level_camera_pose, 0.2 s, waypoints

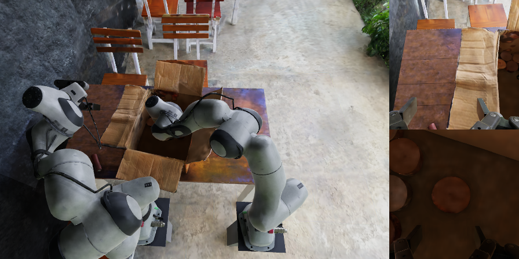R -139 1201 648, 17 98 4, 12 2 -99, 76. L -480 852 589, 3 87 49, 100 0 -7, 87. Camera 1242, 0 87 49, 100 0 0
R465800412517598504512502401076 L380713397503587549600500493087

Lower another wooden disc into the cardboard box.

R468804412519598502510500401037
